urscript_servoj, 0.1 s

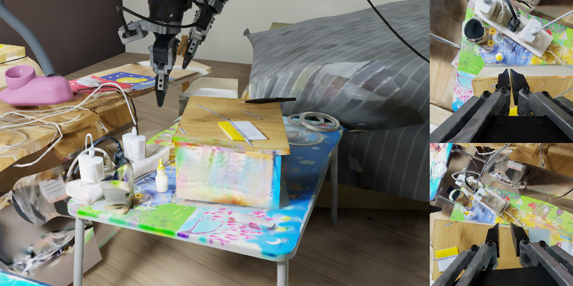R joints 43 59 -104 66 130 -40 -11, 666 -130 192, 26 45 -85, 36 -87 -35, 19. L joints -18 -77 52 -53 -160 37 -84, 644 61 170, 10 2 -99, 23 -97 0, 4. Camera 296 880 457, 27 -88 -38, -96 -29 1
servoj([0.7464, 1.0377, -1.8092, 1.1445, 2.2735, -0.6933, -0.1919]) # right
rq_move(208) # right
servoj([-0.3136, -1.3373, 0.8989, -0.9215, -2.7853, 0.6492, -1.4635]) # left
rq_move(244) # left

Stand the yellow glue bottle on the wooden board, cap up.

rq_move(210) # right
servoj([-0.2609, -1.3421, 0.9114, -0.8354, -2.7537, 0.7160, -1.3929]) # left
rq_move(150) # left
